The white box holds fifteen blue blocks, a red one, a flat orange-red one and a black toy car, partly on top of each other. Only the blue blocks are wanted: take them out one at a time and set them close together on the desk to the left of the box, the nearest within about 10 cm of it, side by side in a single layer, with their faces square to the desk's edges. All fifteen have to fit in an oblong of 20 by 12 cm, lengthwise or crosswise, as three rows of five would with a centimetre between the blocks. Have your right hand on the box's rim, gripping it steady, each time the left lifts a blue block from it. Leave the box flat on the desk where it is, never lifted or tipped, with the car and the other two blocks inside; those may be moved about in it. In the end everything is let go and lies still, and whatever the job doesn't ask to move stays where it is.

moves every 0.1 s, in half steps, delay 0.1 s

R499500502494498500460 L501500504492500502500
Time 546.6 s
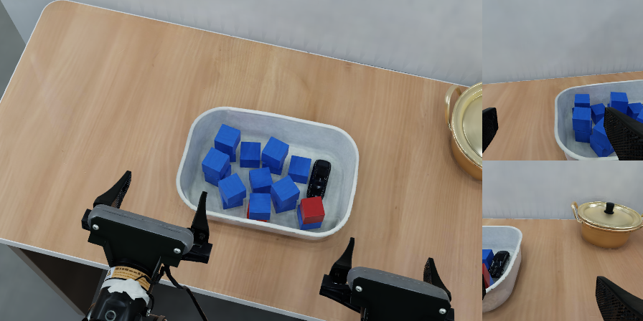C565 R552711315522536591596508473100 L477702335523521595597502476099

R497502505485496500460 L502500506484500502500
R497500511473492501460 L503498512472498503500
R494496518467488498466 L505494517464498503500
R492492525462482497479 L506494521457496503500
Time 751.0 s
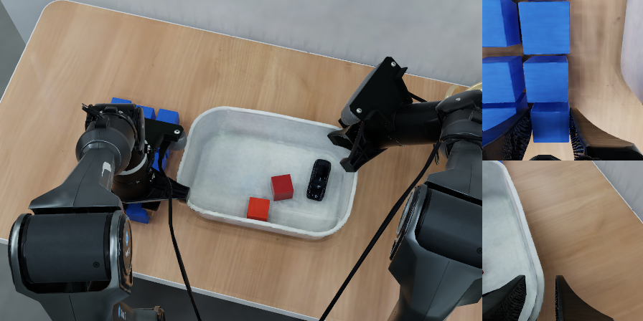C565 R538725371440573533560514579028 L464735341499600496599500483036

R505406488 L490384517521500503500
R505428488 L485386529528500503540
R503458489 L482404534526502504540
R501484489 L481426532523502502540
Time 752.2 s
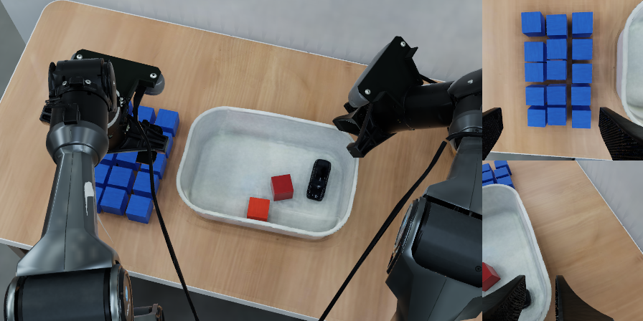C565 R539714371440573533560514579028 L458708353496598519598507484090

R502492493 L496480509504502501500
R500492494 L496480509
R501492496 L496486507504502499500
R499494498 L497490505
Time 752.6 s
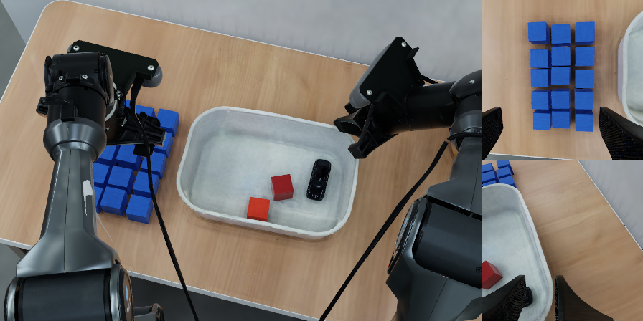C565 R539713370439573532559515579028 L457705355495597522598508484090

R500496500 L500494500
L502494501
L504496501
L504496501
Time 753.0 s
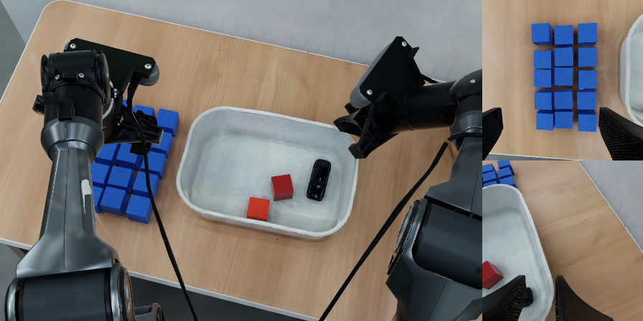C565 R539713370439573532559514579028 L456705355495597522598509484090

L504496501
L504496501
L504496501
L504496499
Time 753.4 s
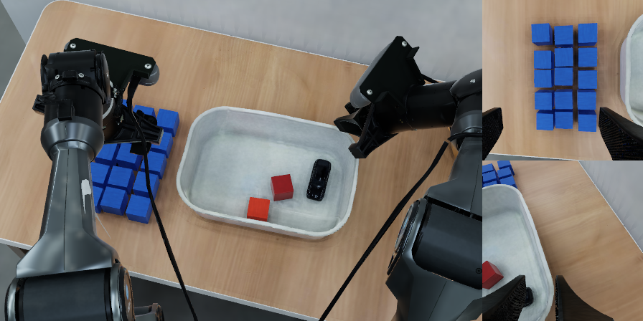C565 R539713370439573532559514580028 L456705355495597522598509484090

L502496499
hold
hold
L504498499
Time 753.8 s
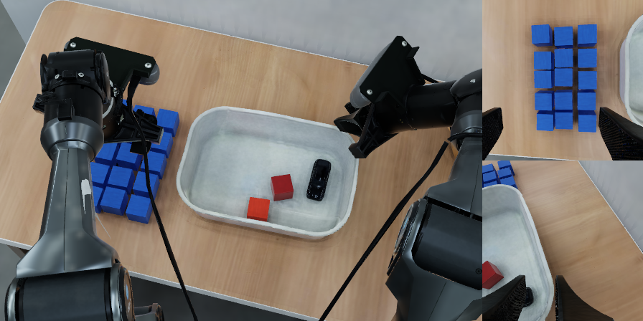C565 R539713370439573532559514580028 L456704355495597523598509483090

L504498499
hold
hold
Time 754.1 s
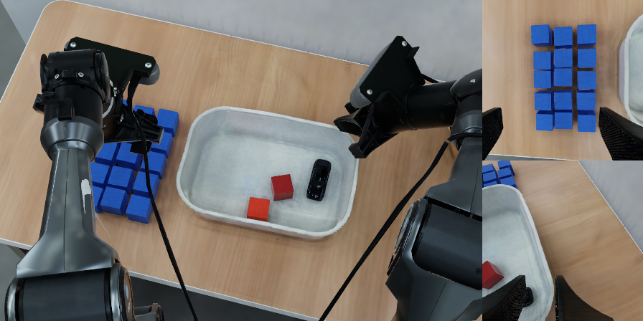C565 R539713370439573532559514580028 L456704355496597523598508483090

done
